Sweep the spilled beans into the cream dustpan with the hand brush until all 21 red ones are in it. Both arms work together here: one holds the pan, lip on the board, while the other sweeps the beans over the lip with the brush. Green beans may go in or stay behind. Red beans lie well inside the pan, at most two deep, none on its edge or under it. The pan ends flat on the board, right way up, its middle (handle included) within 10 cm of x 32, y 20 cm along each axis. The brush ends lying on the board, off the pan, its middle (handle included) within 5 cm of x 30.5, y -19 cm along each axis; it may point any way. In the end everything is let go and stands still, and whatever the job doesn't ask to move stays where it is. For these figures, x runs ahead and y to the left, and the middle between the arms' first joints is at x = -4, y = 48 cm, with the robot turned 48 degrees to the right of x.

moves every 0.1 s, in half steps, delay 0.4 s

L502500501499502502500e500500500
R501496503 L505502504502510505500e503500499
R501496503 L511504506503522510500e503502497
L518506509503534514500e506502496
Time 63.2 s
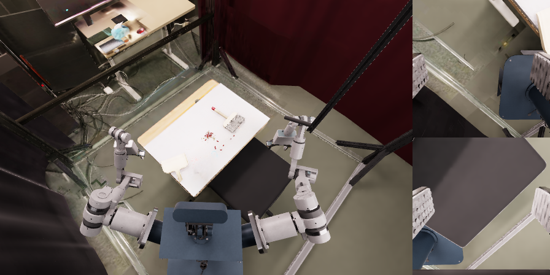C561 R606800398501600502600499494082e615771350 L394802384501600500600499500082e390781347

L524508511504544517500e508504495
L530510511503552520500e511504493
L536512512503560525500e513504494
L543514510502568529500e514506490
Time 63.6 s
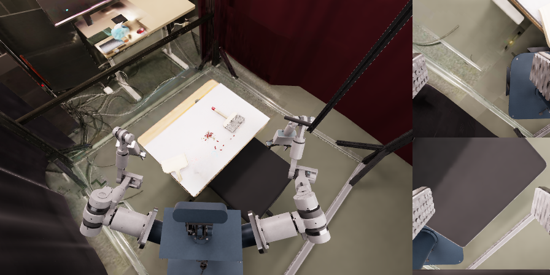C561 R605800398501600502600499494082e615771350 L395803385496600501599504488082e390781346

L551516507501574530500e517506489
L558518505501578532500e519506490
L564522501497580535500e519506488
L570522497495584536500e522506487
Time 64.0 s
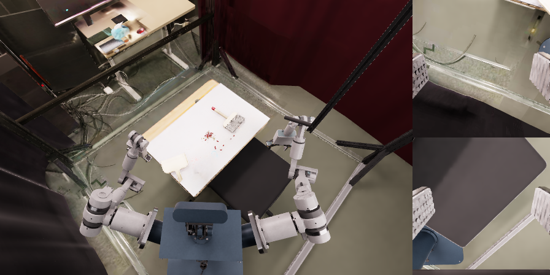C561 R606800398501600502600499494082e615771350 L401805387481598508584520449082e393782345

L576524492495586536500e523508485
L580526486495586536500e522508483
L581526479495584536500e522508483
L581526473495580536500e521508484
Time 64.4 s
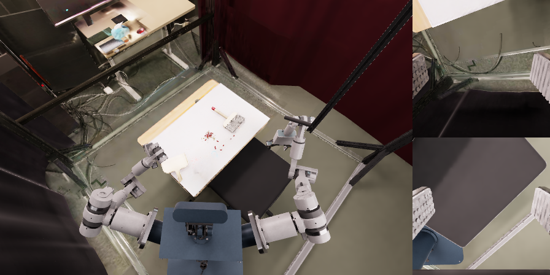C561 R606800398501600502600499494082e615771350 L413809388466591522534534413082e396783343

L579528468495578536500e521508484
L576526464495574535500e519508484
L568524462497566531500e519508484
L561524463498558529500e516506485
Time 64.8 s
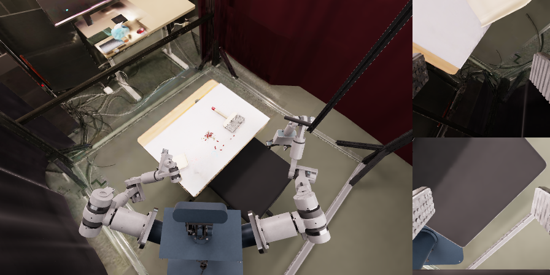C561 R606800398501600502600499494082e615771350 L430814385462582542467530411082e401785340

L551522466499550525500e515506489
L544516469499540519500e512504490
L530512477499528515500e509504493
L518506486499516508500e506502496
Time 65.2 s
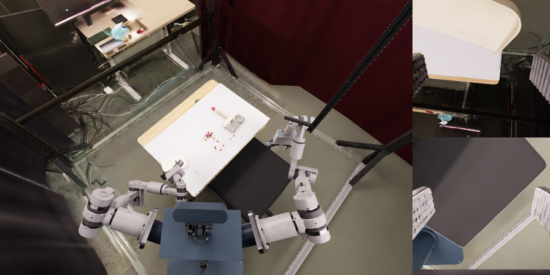C561 R606800398501600502600499494082e615771350 L446820377469574559418510444082e405786336

L508502495499508502500e501500498
L504500500
hold
hold
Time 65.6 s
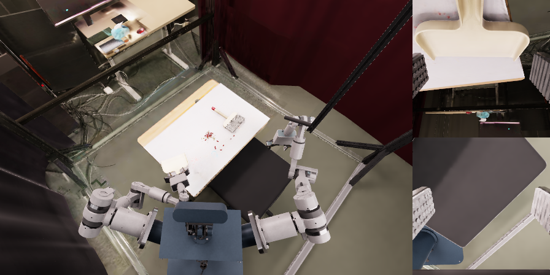C561 R606800398501600502600499494082e615771350 L452823372474572564408500462082e407787335

hold
R499502504e498500499
R494504515504498501500e496500500
R489510530507496503500e491502501
R481516544509496504500e487504501
R474520557511496504500e482502502
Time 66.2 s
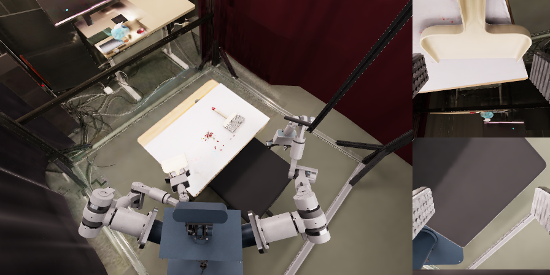C561 R606800399501600502600499494082e615771350 L453823372475572565407500464082e408787334

R470522568514494503500e478504502
R464526578516492504500e474504501
R457528584519490505500e470506499
R451528589521490506500e468506499
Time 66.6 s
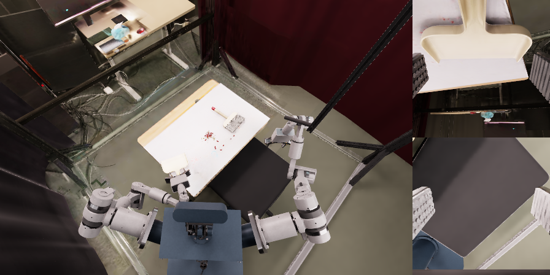C561 R603802406499600508600501496082e613772350 L453823372475572565407500464082e408787334

R446530593521492506500e466504500
R440530595521492506500e463504501
R435528593524490505500e464504499
R431526592524490505500e462504498
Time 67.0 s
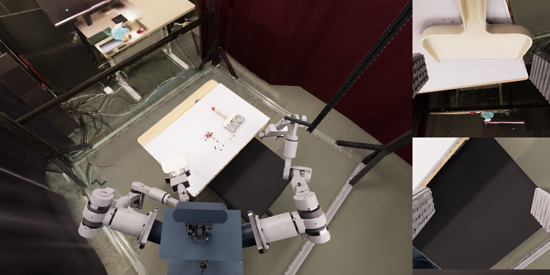C561 R596808424495597522600504503082e608773350 L453823372475572565407500464082e408787334

R430524589524492505500e460502498
R426520583525492503500e460502498
R423518578525492503500e461502496
R424516572525492503500e464502495
